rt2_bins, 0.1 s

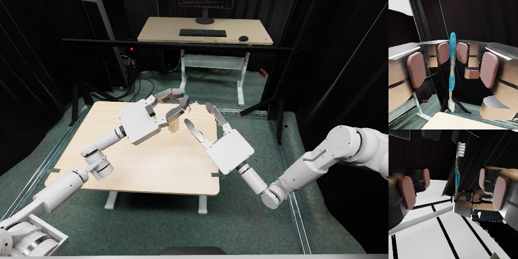R 665 -25 224, 77 59 24, -50 80 -35, 101. L 674 24 321, 41 -86 30, -83 -49 -28, 19. Base. Camera 63 -2 791, 67 -1 -74, -1 -100 1

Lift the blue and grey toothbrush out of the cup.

0 131 130 128 125 128 131 0 128 128 128 128 128 128 207 128 128 128
